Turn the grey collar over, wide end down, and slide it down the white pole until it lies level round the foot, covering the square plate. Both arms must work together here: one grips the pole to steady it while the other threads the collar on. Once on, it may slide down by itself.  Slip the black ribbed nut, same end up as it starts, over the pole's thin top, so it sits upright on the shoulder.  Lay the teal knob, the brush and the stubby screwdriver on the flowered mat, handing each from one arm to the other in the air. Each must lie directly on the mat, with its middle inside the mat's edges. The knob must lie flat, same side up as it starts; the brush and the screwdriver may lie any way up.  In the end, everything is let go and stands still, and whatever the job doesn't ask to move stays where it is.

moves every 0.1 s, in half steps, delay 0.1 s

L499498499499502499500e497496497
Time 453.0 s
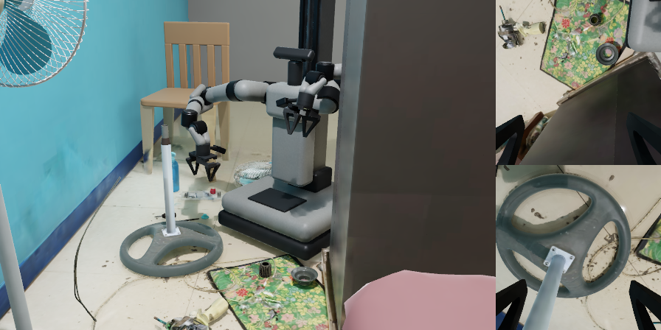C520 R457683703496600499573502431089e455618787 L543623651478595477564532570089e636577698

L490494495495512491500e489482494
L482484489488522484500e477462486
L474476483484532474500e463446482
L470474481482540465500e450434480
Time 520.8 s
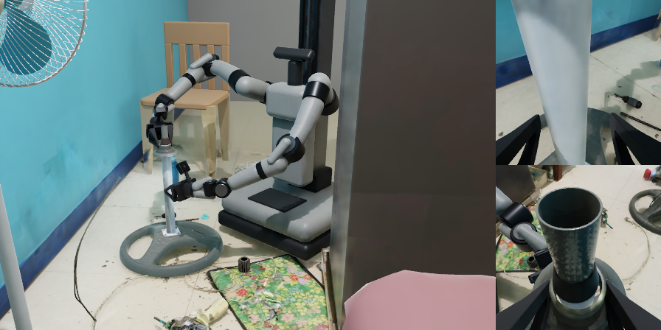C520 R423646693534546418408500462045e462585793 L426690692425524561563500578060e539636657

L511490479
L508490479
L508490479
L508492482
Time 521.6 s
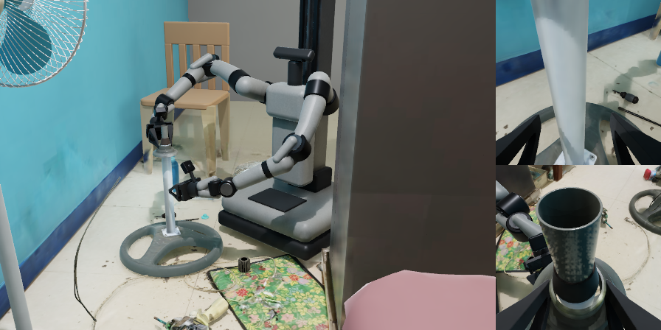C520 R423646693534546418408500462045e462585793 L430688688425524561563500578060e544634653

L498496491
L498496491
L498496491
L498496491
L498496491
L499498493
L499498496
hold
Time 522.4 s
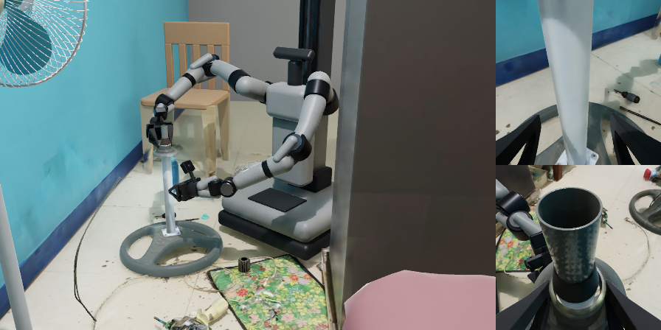C520 R423646693534546418408500462045e462585793 L430688688424524561563501578060e544633653

hold
L499496487499498499500e500492497
L500490452499492496500e502476490
L501480402497484494500e504452480
L502466353495474494500e508430476
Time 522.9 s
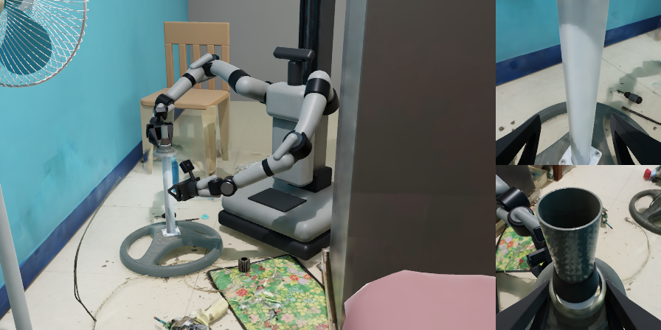C520 R423646693534546418408500462045e462585793 L430686682423525558560499580060e545629651

L506446312492466497500e513414475
L508416294489462499500e517406477
L512396295487460504500e519408483
L516388314488462508500e518416490
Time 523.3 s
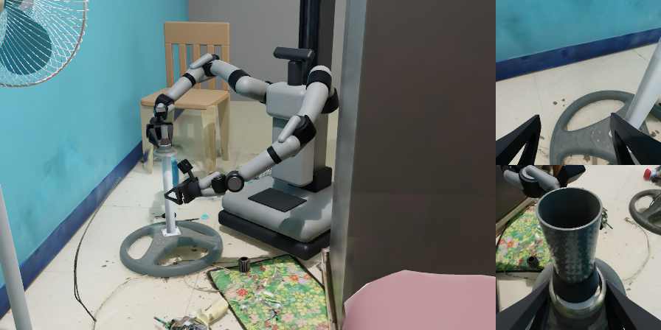C520 R423646693534546418408500462045e462585793 L431674647412529538539500592060e547614647

L518402352490470509500e516434497
L513432407493482507500e510460499
L506470462497492503500e504482499
L503498492
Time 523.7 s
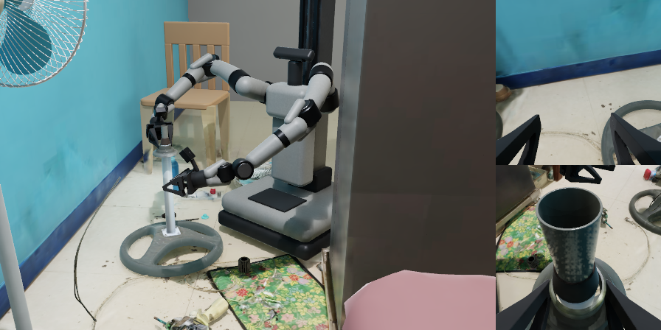C520 R423646693534546418408500462045e462585793 L434656621405526519521507597060e550602646

L501506501
hold
hold
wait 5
R500500500501500501531
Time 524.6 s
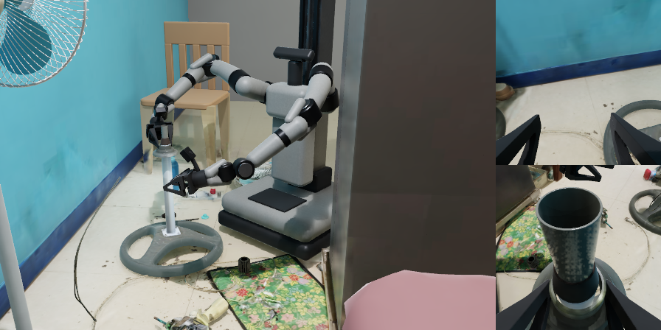C520 R423646693534546418408500462045e462585793 L435657621405527518521507598060e550602646

R500500500501500501531
R500500500501500501528
R503500500500498500508
hold
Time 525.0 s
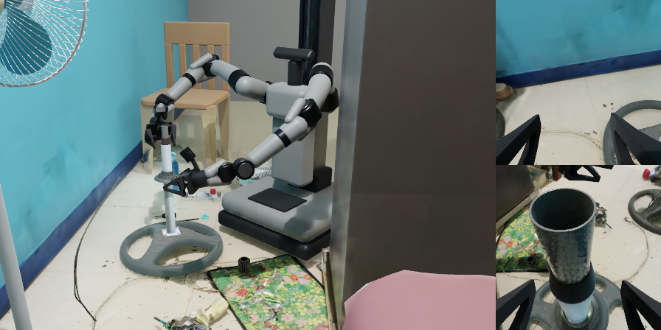C520 R423646693533546418407500462074e462585793 L435657621405527519521507597060e550602646

hold
R504500499
R491478532
R477454564
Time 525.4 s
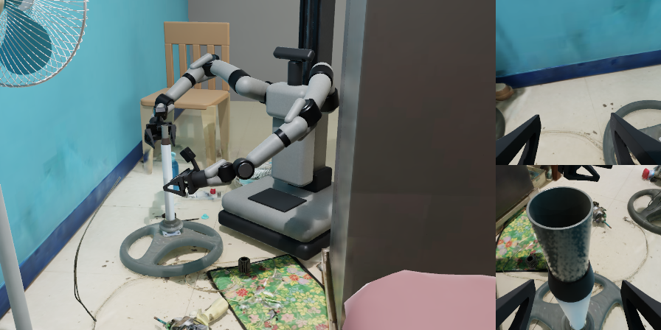C520 R423646693534546418408499462074e462584793 L435657621405527518521507598060e550602646

R468450575
R471452558
R491476529
R500492508
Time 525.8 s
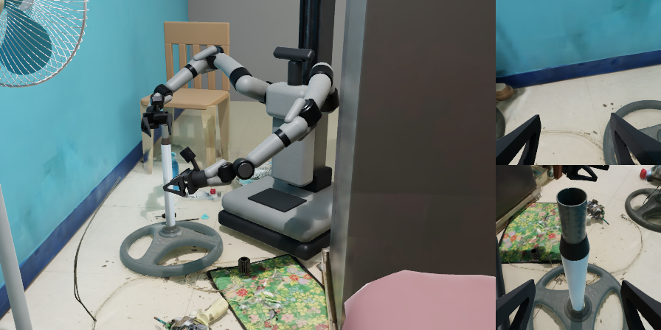C520 R417638706533547418407499462074e466576794 L435657621405527518521507598060e550602646

R507498499
R506498497
R506498497
R506498497
R506498497
R506496497
R504498499
hold
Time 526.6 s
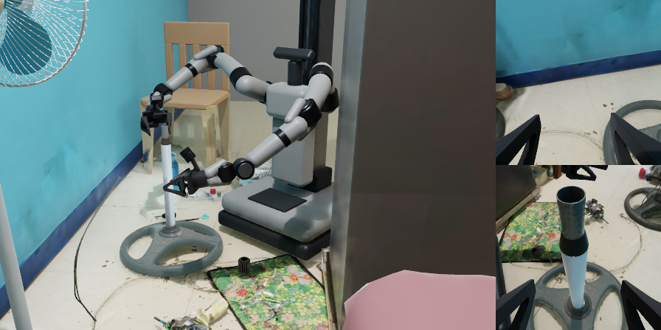C520 R417638706533547418407499462074e467576794 L435657621405527518521507598060e550602646

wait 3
R550580498512502478500e490518498
R657716507536504441500e473554497
R641690507531502448500e476552497
R639652517526498455500e479550500
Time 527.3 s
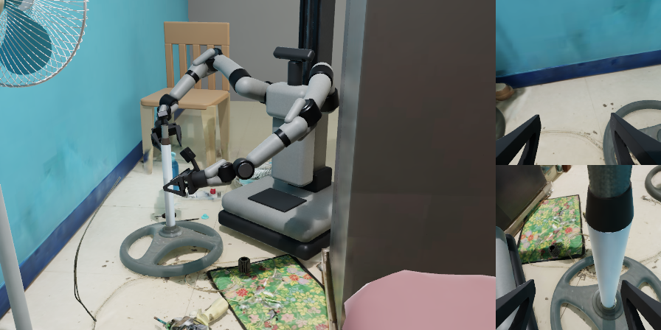C520 R434660707543548424410525465074e465579794 L435657621405527518521507598060e550602646

R549552507513500488500e494516500
R530526503507498493500
R503510503
R501506501
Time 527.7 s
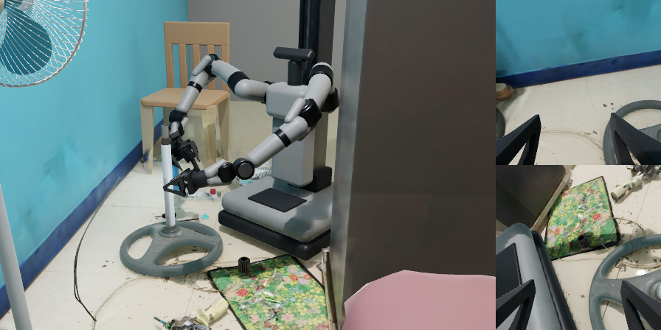C520 R445672708549548428414539467074e463585794 L435657621405527518521507598060e550602646

R501506501
R500506503
R500506503
R501506501
R501506501
R500506503
R500506503
R500504500
R501504501
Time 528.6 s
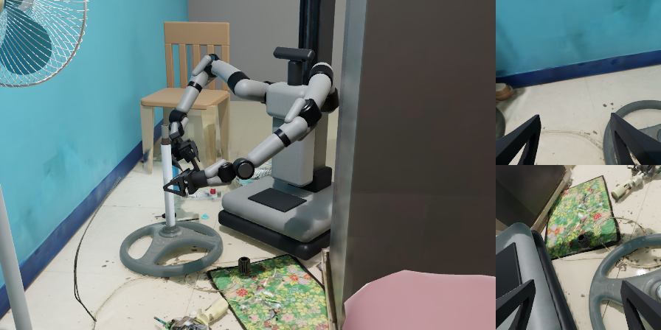C520 R445672708550548428414539467074e463585794 L435657621405527518521507598060e550602646

R501504501
R501504501
R499504501
R499506501
R499504501
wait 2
R503508500e500504500
R511524498503496500500e494516500
R524546494504492502500e487536501
R537570491506488500500e483558499
R548586484506486500500e480576496
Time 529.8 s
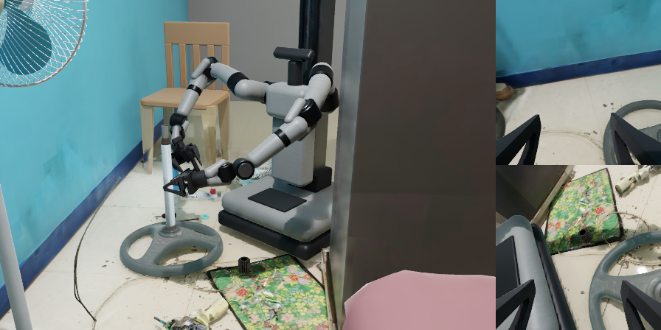C520 R449678708552551431415538464074e461590793 L435657621405527518521507598060e550602646

R558596475506482500500e481592493
R566602465504480504500e485606489
R576618464504482504500e492618485
R583620458503482506500e500626479
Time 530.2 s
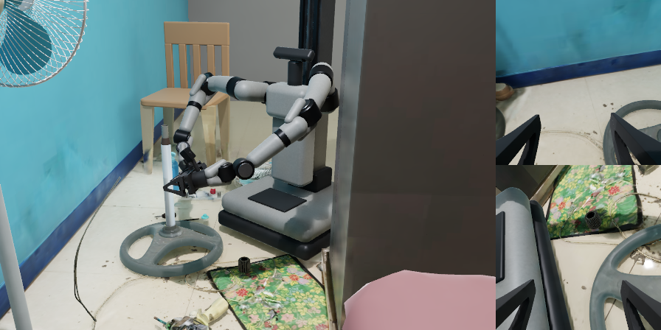C520 R459697703559556441419537454074e458608792 L435657621405527518521507598060e550602646

R585614445501482510500e510630472
R587606430496484514500e523632466
R588600421495488515500e533630459
R581586411493492517500e542622454
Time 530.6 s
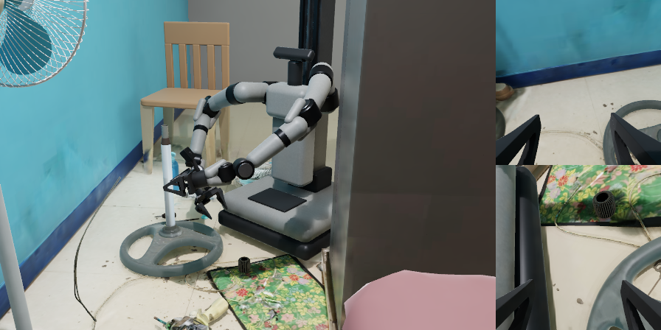C520 R476721693560562450422530445074e460633786 L435657621405527518521507598060e550602646

R576572405492496518500e552614450
R572558400490498519500e558602448
R563544400490502519500e562590447
R555530405491504516500e561576448
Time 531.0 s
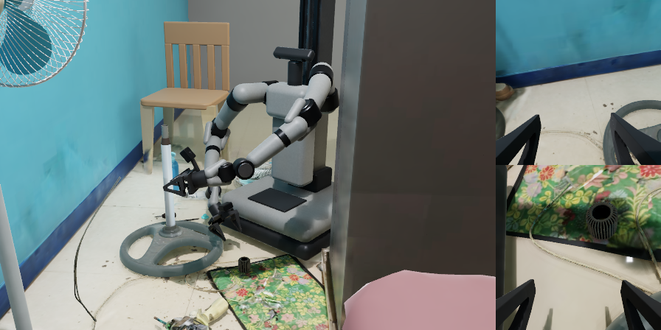C520 R489735675552568449421516441074e470654777 L435657621405527518521507598060e550602646

R547518412489506515500e558562451
R532512422492508515500e552548456
R523504436494508511500e544538463
R518500451495506507500e534526472
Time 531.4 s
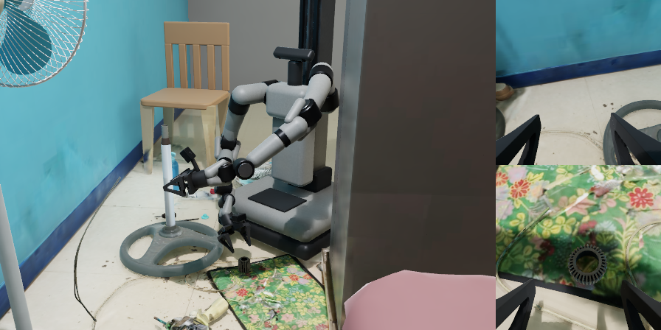C520 R497739659543570443418503443074e480666768 L435657621405527518521507598060e550602646

R508502474497506505500e521514484
R502504490e507506493
R500504500
R498506504
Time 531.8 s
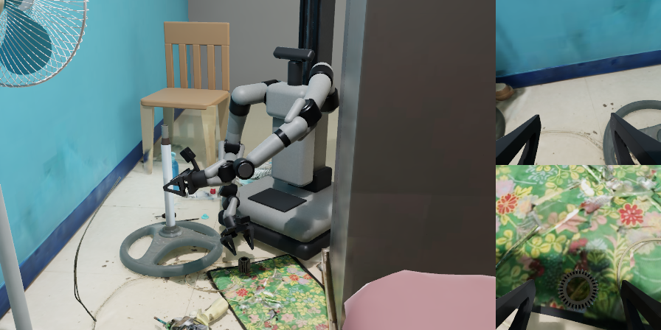C520 R499738653539570440416499445074e484669764 L435657621405527518521507598060e550602646

R497504503
R497504503
R497504503
R497504503
R500504503
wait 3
R501512499
R503522497
R506524492
R508516488
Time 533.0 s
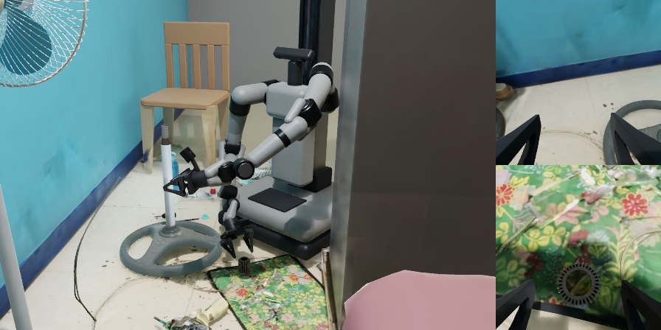C520 R499743654538571441416500446074e485669764 L435657621405527518521507598060e550602646

R508512490
R505512493
R500512494
R499512496
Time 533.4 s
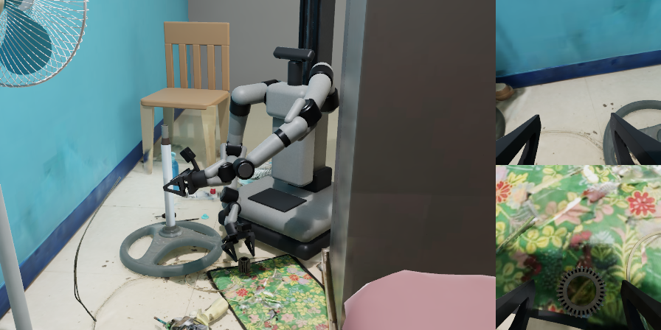C520 R500746653538571441416500445074e486670761 L435657621405527518521507598060e550602646

R499510496
R502508496
R502508496
R500506494
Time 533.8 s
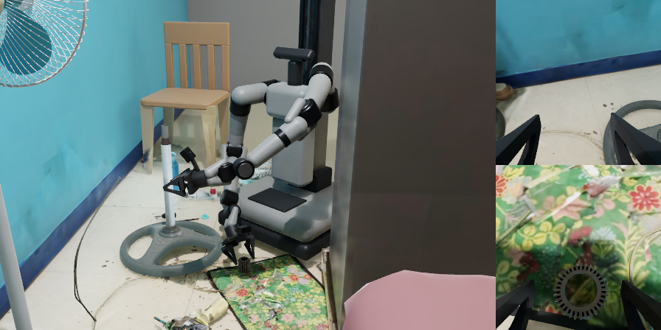C520 R500749653538571441416500445074e487671760 L435657621405527518521507598060e550602646

R499508496
R500506497
R500506497
R500506497
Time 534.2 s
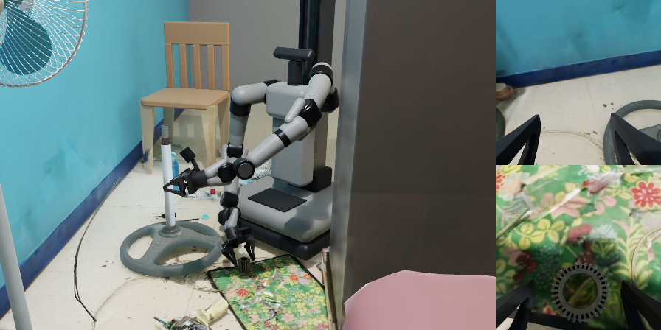C520 R500750653538571441416500445074e488671759 L435657621405527518521507598060e550602646

R500506494
R500506494
R502508496
R500506497
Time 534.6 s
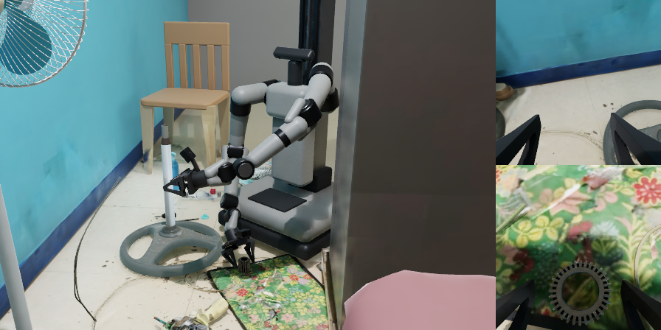C520 R500752653538571441416500445074e488672759 L435657621405527518521507598060e550602646

R500504497
R499500496
R500498494
R500496494
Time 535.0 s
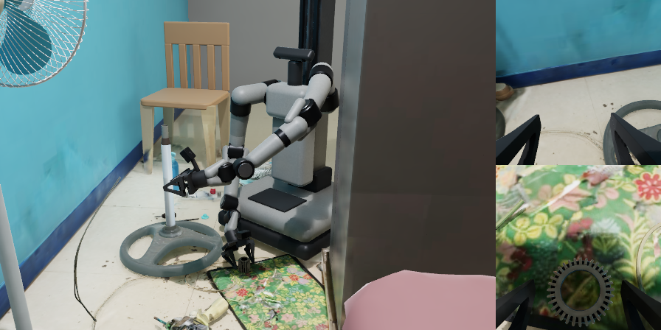C520 R500754653538571441416500446074e489672758 L435657621405527518521507598060e550602646

R500496497
R500498497
R500498497
R500496497
hold
R500498497
hold
R500498497
R500498497
R500498497
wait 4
R500500500500500500460
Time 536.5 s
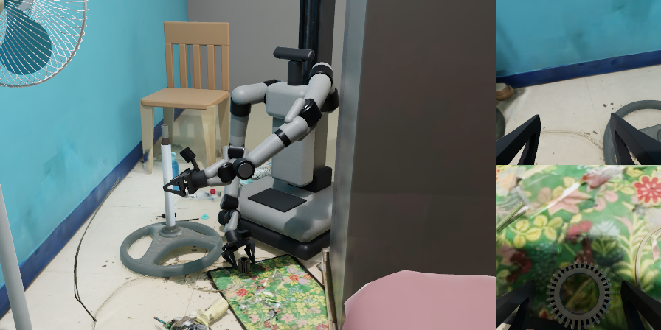C520 R500753653538571441416500445074e489672758 L435657621405527518521507598060e550602646

R500500500500500500460
R500500500500500500460
R500500500500500500460
R500500500500500500460
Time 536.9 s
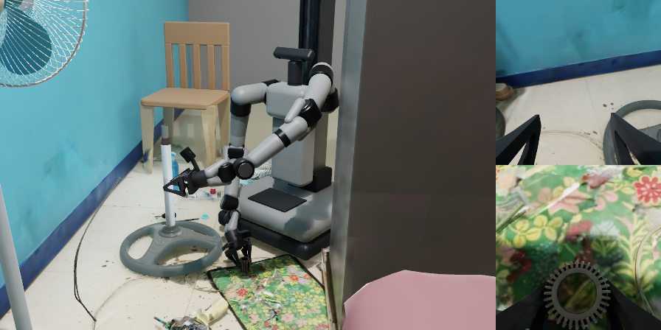C520 R500753653538571441416500445045e489672758 L435657621405527518521507598060e550602646

R500500500500500500460
R493472504500498500490
R487444509500496500490
R474412518499490501490
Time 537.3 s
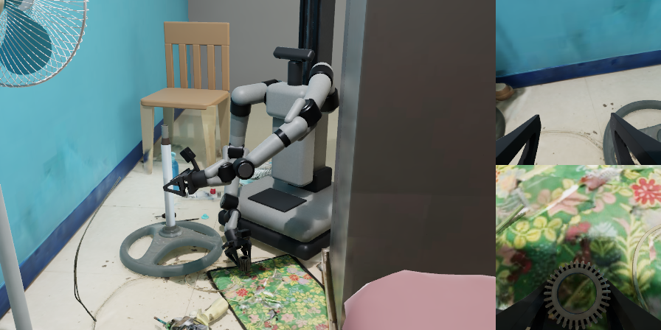C520 R499750653538571440416499446045e488671760 L435657621405527518521507598060e550602646

R463400531499486501490
R450394534498482504490
R450398537501482507490
R446396535502482509490
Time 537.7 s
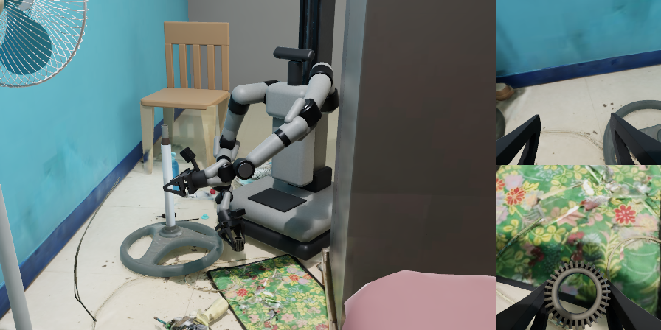C520 R493731657542570442422496438045e477663769 L435657621405527518521507598060e550602646

R449392533502480509490
R447392531504480510490
R452392530505480509490
R452392527507480510490
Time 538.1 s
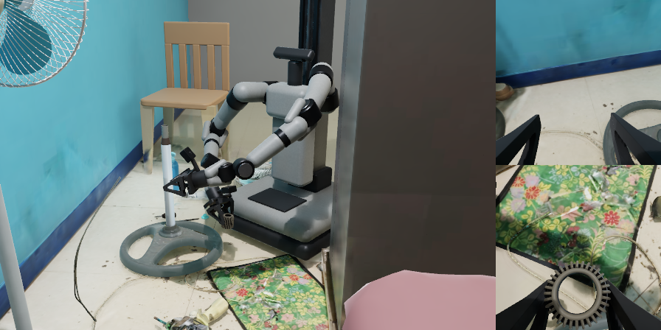C520 R483710663545573449431492428045e465650775 L435657621405527518521507598060e550602646

R452390527506480513490
R453388526506480513490
R453388523508482512490
R455390522509486510490
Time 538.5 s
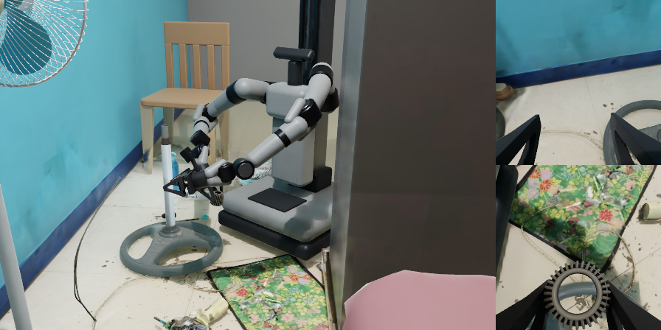C520 R473688668545578457442490419045e457634778 L435657621405527518521507598060e550602646

R456388520509488510490e473398503
R456388520508492509490e480396505
R455384519507494507490
R454388520505502503490
